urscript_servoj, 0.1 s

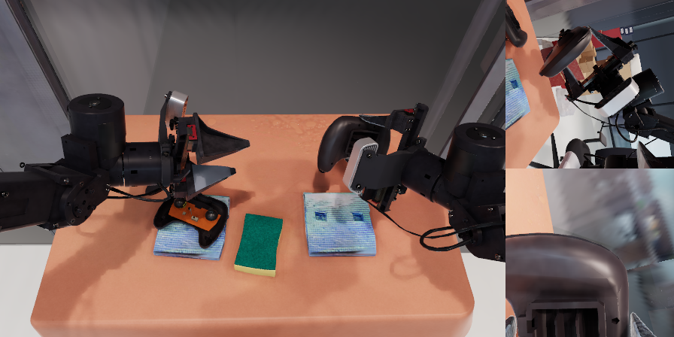R joints 8 85 30 41 -28 -72, 391 -177 173, 78 56 -28, 46 -21 87, 69. L joints -22 90 44 29 52 -59, 319 26 211, 22 -95 -20, -21 -25 95, 82. Camera -38 -1 649, 62 0 -79, 0 -100 0
servoj([0.1413, 1.4863, 0.5231, 0.7101, -0.4874, -1.2635]) # right
rq_move(40) # right
servoj([-0.3854, 1.5741, 0.7705, 0.4985, 0.9139, -1.0238]) # left
rq_move(1) # left

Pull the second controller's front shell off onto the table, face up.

servoj([0.0683, 1.4525, 0.4570, 0.8178, -0.6405, -1.3491]) # right
rq_move(169) # right
servoj([-0.4450, 1.7216, 0.8998, 0.5707, 0.9567, -1.1329]) # left
rq_move(0) # left
